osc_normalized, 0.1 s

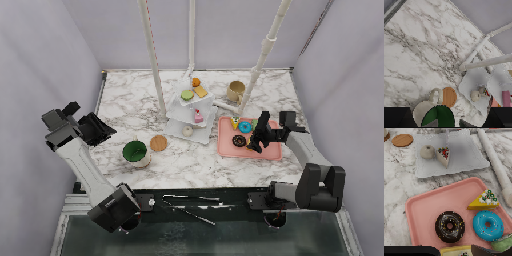R 255 -241 79, 37 68 -64, 88 -48 0, 74. L 210 344 243, 68 -23 -69, 31 -77 56, 32. Camera -167 42 961, 49 -1 -87, -1 -100 0

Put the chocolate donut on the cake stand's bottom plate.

[0.012, 0.016, -0.019, 0.004, -0.004, 0.002, -1.00, 0.000, 0.000, 0.000, 0.000, 0.000, 0.000, 0.13]
